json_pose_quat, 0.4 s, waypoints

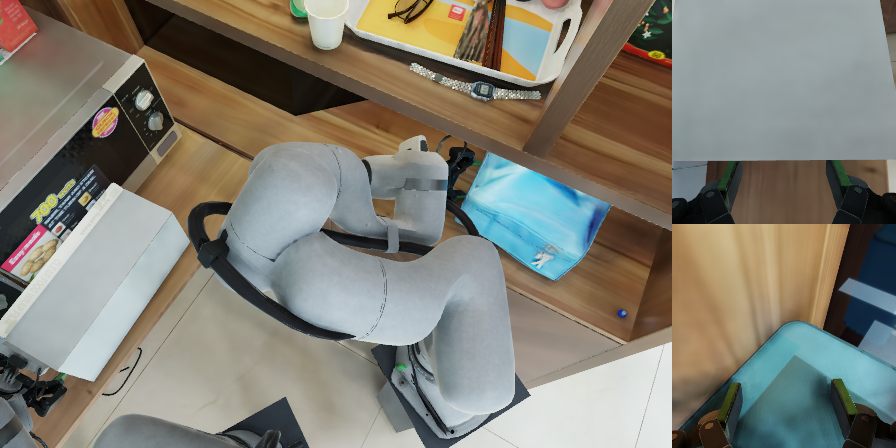R 308 -522 53, -10 -84 -53, 36 -53 77, 74. L 341 466 73, 54 -31 -78, -77 -55 -32, 72. Camera -64 38 1037, 38 -20 -90, -47 -88 0
{"right": {"position": [0.308, -0.522, 0.053], "rotation": [0.465, 0.865, 0.136, -0.130], "gripper": 0.074}, "left": {"position": [0.341, 0.466, 0.073], "rotation": [0.001, -0.815, 0.475, -0.331], "gripper": 0.072}}

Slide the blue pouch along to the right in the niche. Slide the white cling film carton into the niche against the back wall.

{"right": {"position": [0.236, -0.568, 0.051], "rotation": [0.448, 0.869, 0.136, -0.162], "gripper": 0.075}, "left": {"position": [0.373, 0.418, 0.076], "rotation": [-0.026, -0.790, 0.500, -0.353]}}
